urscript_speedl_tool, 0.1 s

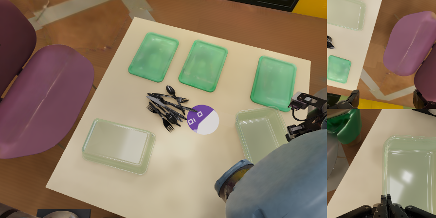R 413 692 223, -17 99 -2, -97 -17 -16, 2. L -366 337 305, 0 87 50, -100 0 0, 87. Camera 769, 0 91 42, 100 0 0

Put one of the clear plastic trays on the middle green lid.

speedl(in_tool([0.001, 0.007, -0.022, 0.00, 0.00, 0.00]), a=5) # right
rq_move(255) # right
speedl(in_tool([0.000, 0.000, 0.000, 0.00, 0.00, 0.00]), a=5) # left
rq_move(1) # left
